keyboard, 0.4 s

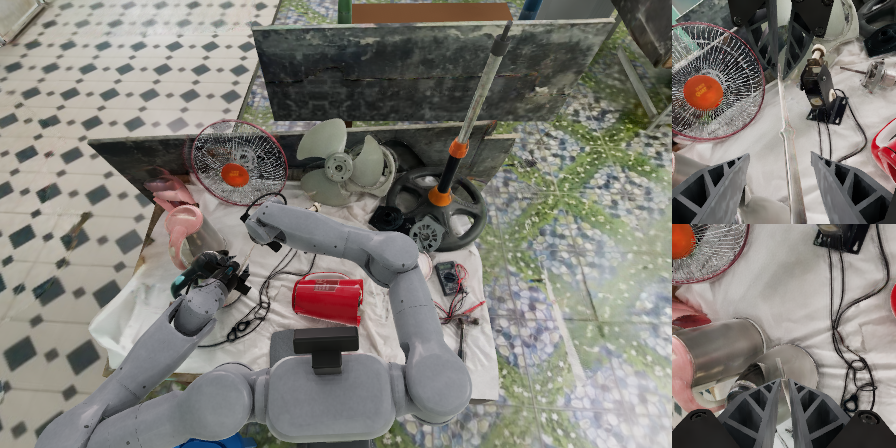R -256 978 551, -31 90 29, 71 43 -56, 4. L -303 993 476, 17 56 81, 81 38 -44, 42. Camera 1329, -2 85 52, 100 2 0

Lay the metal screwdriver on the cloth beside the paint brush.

R> x4 L> d1 f4 w5
